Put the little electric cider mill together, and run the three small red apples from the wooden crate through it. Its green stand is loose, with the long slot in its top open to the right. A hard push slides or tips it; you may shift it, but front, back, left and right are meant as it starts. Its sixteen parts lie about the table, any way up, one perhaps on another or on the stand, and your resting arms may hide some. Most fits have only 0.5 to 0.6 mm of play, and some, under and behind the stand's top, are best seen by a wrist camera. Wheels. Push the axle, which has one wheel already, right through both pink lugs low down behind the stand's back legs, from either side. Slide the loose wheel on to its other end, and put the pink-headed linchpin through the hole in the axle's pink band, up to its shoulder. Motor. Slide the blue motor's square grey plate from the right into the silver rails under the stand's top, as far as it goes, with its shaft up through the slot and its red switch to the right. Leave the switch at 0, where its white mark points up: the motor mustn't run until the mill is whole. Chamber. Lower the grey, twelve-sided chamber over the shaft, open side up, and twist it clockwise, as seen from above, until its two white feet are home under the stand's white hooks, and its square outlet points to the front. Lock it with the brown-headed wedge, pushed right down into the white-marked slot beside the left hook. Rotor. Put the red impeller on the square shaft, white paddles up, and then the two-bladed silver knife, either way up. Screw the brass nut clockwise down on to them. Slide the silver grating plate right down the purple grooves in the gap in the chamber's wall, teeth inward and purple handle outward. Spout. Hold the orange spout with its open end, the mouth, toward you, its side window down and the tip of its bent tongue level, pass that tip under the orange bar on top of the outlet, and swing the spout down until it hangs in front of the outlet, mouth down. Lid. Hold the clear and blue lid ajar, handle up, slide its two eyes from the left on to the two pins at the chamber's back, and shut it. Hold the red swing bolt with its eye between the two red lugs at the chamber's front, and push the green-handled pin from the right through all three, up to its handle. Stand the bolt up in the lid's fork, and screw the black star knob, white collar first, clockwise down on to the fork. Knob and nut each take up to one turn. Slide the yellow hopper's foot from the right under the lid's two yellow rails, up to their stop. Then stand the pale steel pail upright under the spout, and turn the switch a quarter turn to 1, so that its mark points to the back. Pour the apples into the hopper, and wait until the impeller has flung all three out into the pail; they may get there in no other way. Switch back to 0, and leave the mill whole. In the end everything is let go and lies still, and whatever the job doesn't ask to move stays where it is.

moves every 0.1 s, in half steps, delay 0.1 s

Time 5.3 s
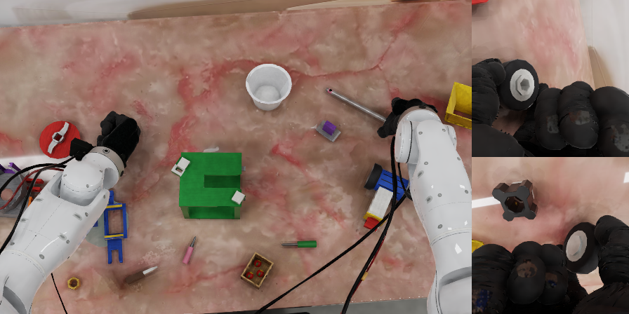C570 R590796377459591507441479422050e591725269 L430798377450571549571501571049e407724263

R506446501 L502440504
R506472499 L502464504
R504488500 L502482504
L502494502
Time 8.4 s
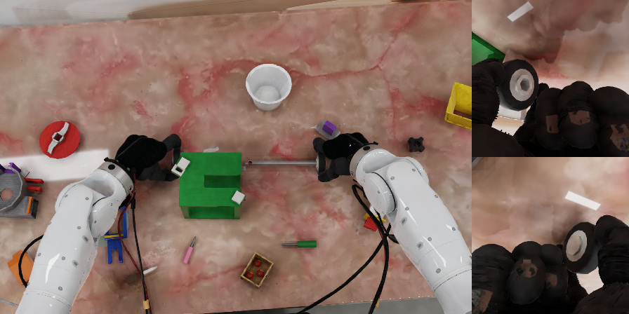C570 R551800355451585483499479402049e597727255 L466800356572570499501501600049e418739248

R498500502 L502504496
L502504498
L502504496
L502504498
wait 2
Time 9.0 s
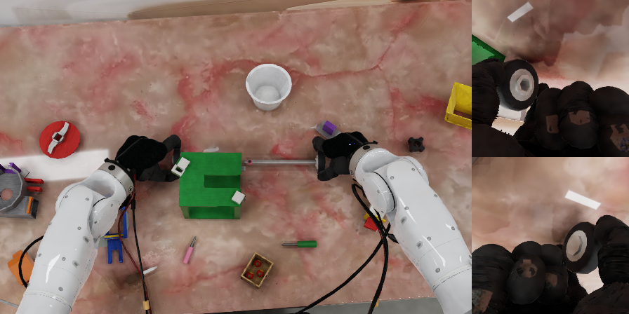C570 R550799355451585483499480402049e597727256 L466801356572570499501501600049e418739248

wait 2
R494498499 L502500498
R488498499 L506500499
R488498497 L506500499
R488498499 L508498499
R490498499 L508498497
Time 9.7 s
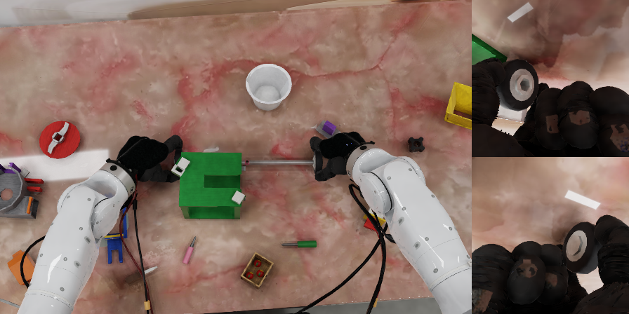C570 R549799355451585483499480402049e597728256 L467801356572570499501501600049e418739248

R488500499 L508500497
R488498501 L504502498
R486500501
R482500498
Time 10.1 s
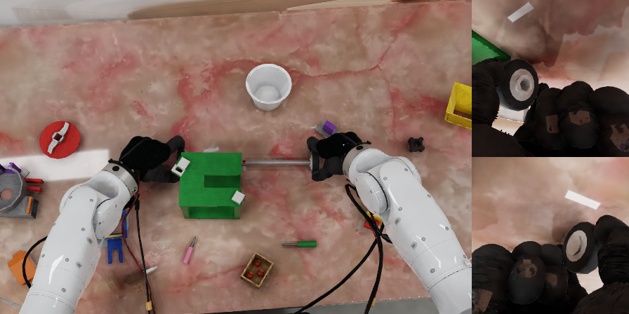C570 R547799355451585483498480402049e596728256 L468801355572570499501501600049e419739247

R486500499
R486498499
R484500499
R484500499
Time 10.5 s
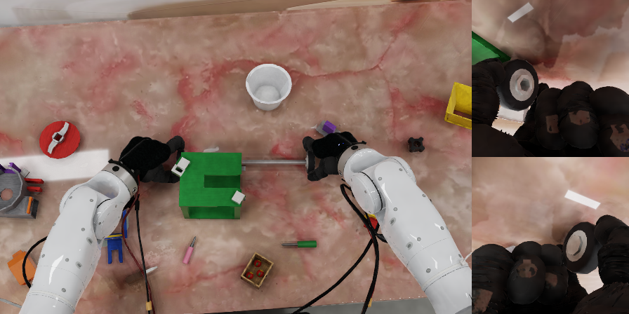C570 R545799355451585483498480402049e595729256 L468801355572570499501501600049e419739248

R484500499
R484498499
R484498499
R484500499
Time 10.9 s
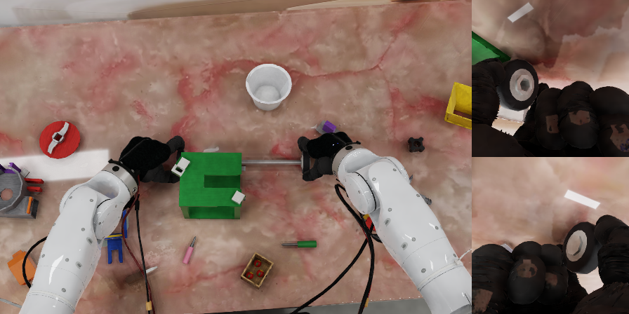C570 R542799355451585483498480402049e594730257 L468801355572570499501501600049e419739248

R482500498
R484500499
R484500499
R484500499
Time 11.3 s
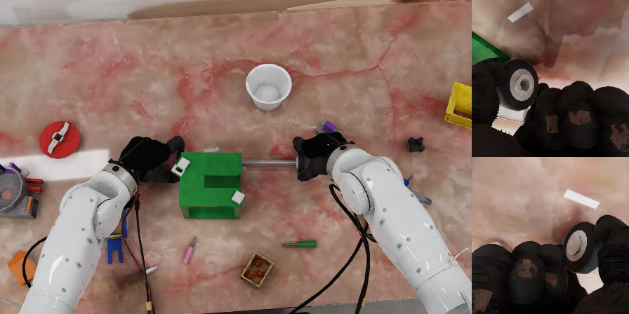C570 R539799355451585483498480402049e592730257 L468801355572570499501501600049e419739248

R484500499
R484498499
R484498499500502502490
R484500499
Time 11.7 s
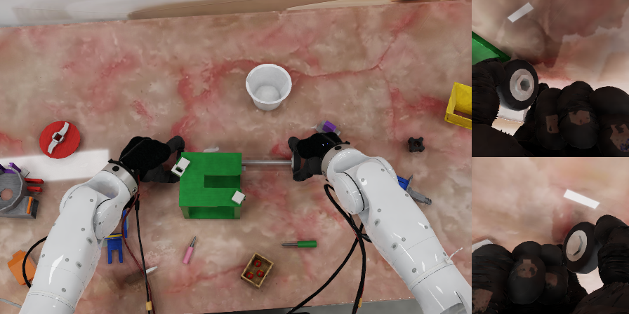C570 R537799355451585483498480402049e591731258 L468801355572570499501501600049e419739248

R484500499
R484500499
R486500499
R484500499
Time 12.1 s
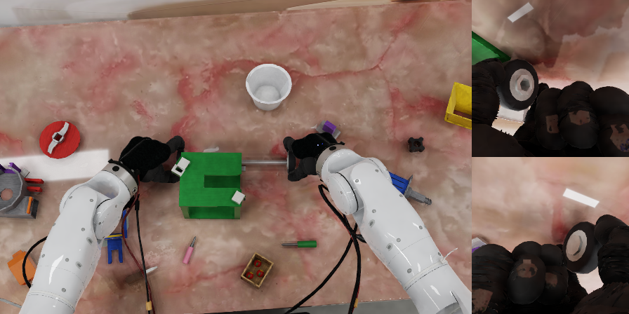C570 R534800355450585484498480402049e590732258 L468801355572570499501501600049e419739248

R484500499
R486498499
R486498499
R484500501
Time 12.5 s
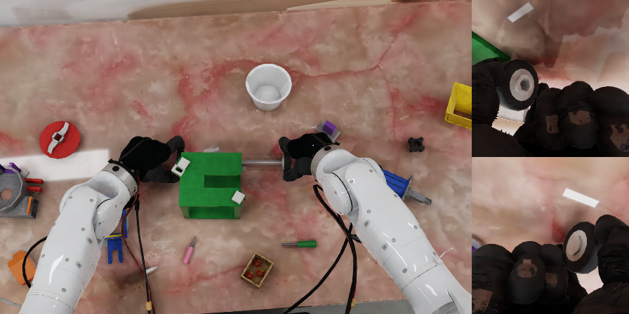C570 R532800355450585484498480402049e589732258 L468801355572570499501501600049e419739248

R484500501
R484500499
R484500499
R486500499
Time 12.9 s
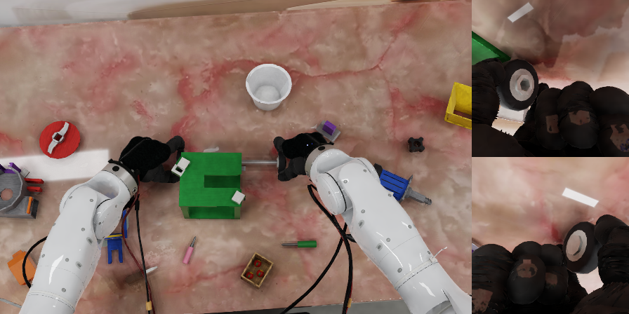C570 R529800355450585484498480402049e587733259 L468801355572570499501501600049e419739248

R486500499
R486500499
R486500499
R486500499
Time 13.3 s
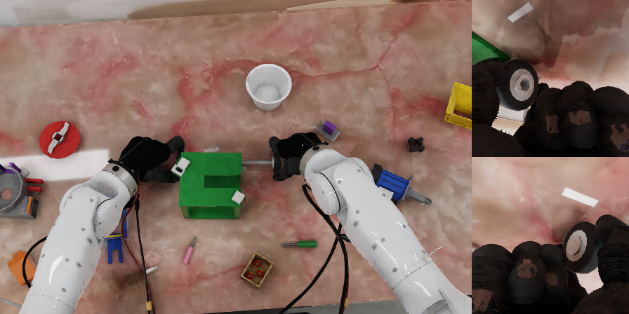C570 R526799355450585484498480402049e586733259 L468801355572570499501501600049e419739248

R484500499
R486500499
R486500499
R484500499
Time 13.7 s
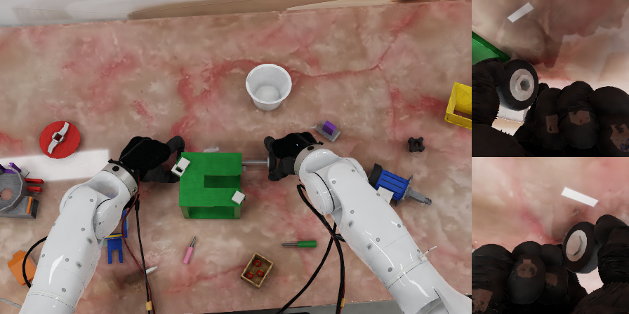C570 R524799355450585484498480402049e585734260 L468801355572570499501501600049e419739248

R486500499
R488500499
R490500499
R488502499
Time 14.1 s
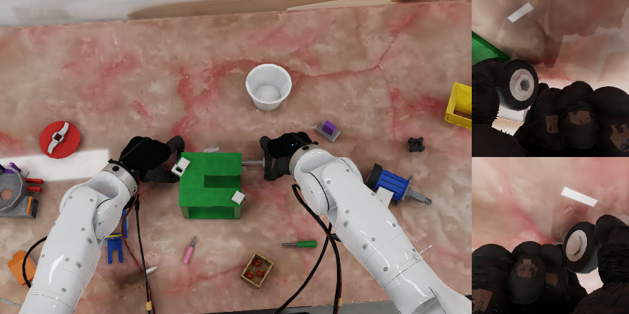C570 R521799355450585484498480402049e583734260 L468801355572570499501501600049e419739248

R488502499
R486502497
R486500497
R486500499
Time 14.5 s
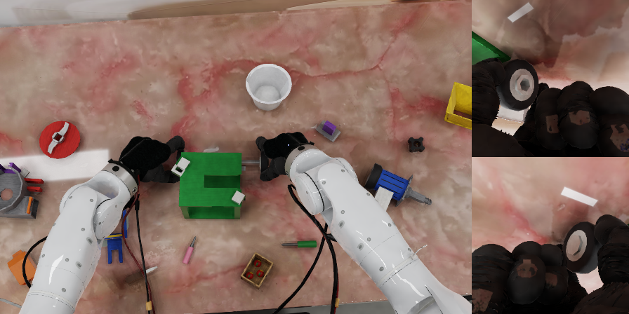C570 R519800355450585484498480402049e582735261 L468801355572570499501501600049e419739248

R486500499
R484500499
R484500499
R482500498
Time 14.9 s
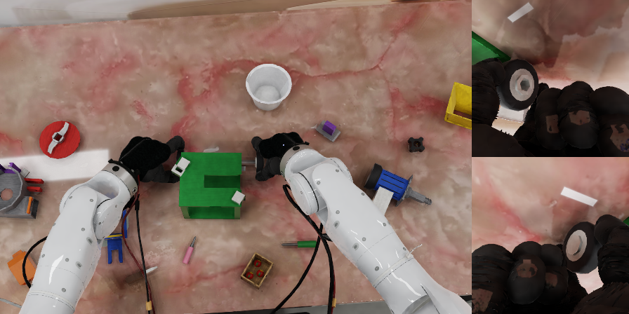C570 R517800355450585484498480402049e581735261 L468801355572570499501501600049e419739248

R482500498
R480500498
R484500499
R482500498
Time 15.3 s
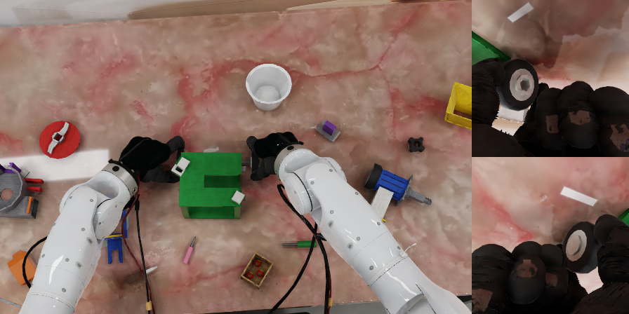C570 R514800355450585484498480402049e579736262 L468801355572570499501501600049e419739248

R484500497
R484500497
R484500499
R486500499
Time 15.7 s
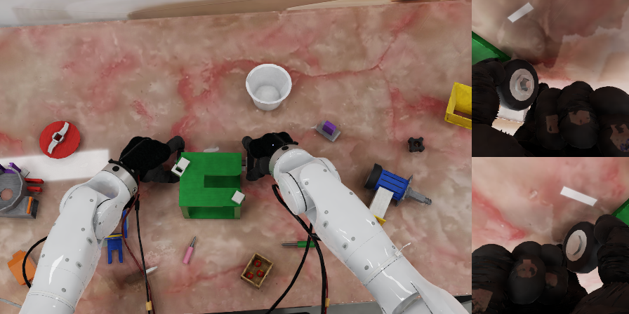C570 R512800355450585484497480402049e577736263 L468801355572570499501501600049e419739248

R488500497
R488502497
R490502497
R494500497
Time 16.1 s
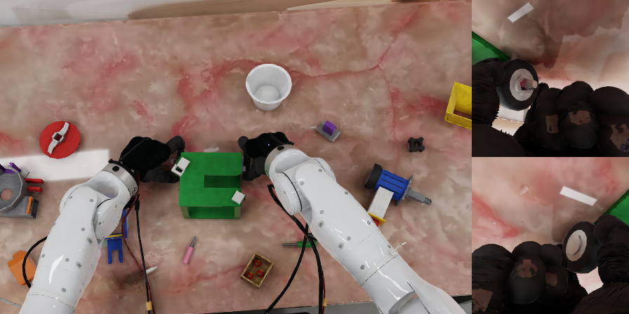C570 R510800355450585484497480402049e576736263 L468801355572570499501501600049e419739248

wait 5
R496500500 L500498500
R494500501 L500498500502500500490
R494500501
hold
